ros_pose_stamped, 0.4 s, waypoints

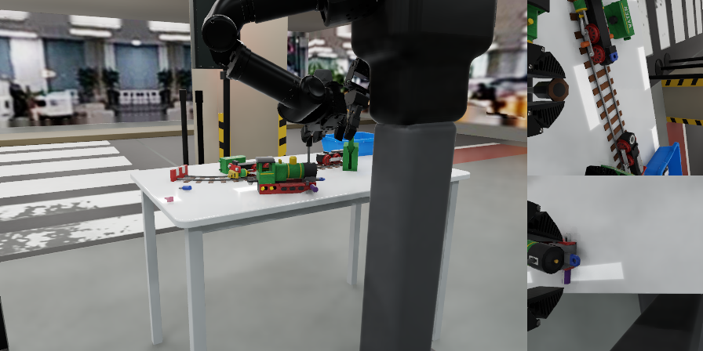R 288 -22 164, -13 41 -90, -98 9 18, 49. L 284 119 182, 83 -28 -49, -33 -94 -2, 24. Camera -729 828 344, 86 -46 -23, -47 -88 0
right_pose: {position: {x: 0.2875, y: -0.0222, z: 0.1644}, orientation: {x: -0.642, y: 0.734, z: 0.200, w: 0.088}}
right_gripper: {position: 0.0493}
left_pose: {position: {x: 0.2839, y: 0.1186, z: 0.1816}, orientation: {x: 0.851, y: -0.148, z: 0.499, w: 0.077}}
left_gripper: {position: 0.0238}

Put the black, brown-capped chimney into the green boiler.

right_pose: {position: {x: 0.2877, y: -0.0222, z: 0.1643}, orientation: {x: -0.643, y: 0.734, z: 0.200, w: 0.088}}
right_gripper: {position: 0.0497}
left_pose: {position: {x: 0.2840, y: 0.1187, z: 0.1562}, orientation: {x: 0.849, y: -0.145, z: 0.502, w: 0.074}}
left_gripper: {position: 0.0000}
